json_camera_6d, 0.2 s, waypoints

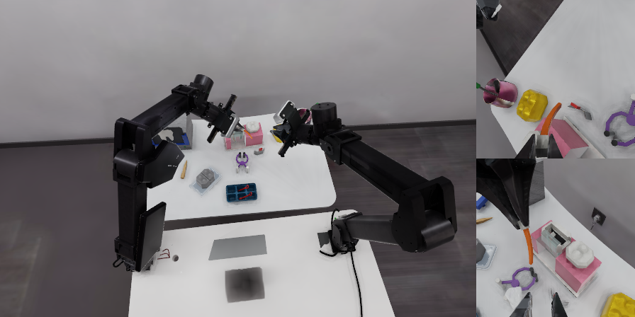R 118 -89 825, -69 -18 70, 55 -76 34, 14. L 7 -101 874, 80 36 48, -49 85 19, 8. Camera 931, -2 -46 -89
{"right": {"position": [0.118, -0.089, 0.825], "rotation": [-0.468, -0.624, -0.626, 0.553, -0.759, 0.344], "gripper": 0.014}, "left": {"position": [0.007, -0.101, 0.874], "rotation": [0.343, 0.388, -0.855, -0.492, 0.850, 0.188], "gripper": 0.008}}

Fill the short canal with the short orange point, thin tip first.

{"right": {"position": [0.117, -0.095, 0.825], "rotation": [-0.465, -0.645, -0.607, 0.552, -0.747, 0.372], "gripper": 0.016}, "left": {"position": [-0.016, -0.135, 0.920], "rotation": [0.210, 0.824, -0.526, -0.790, 0.460, 0.405], "gripper": 0.000}}
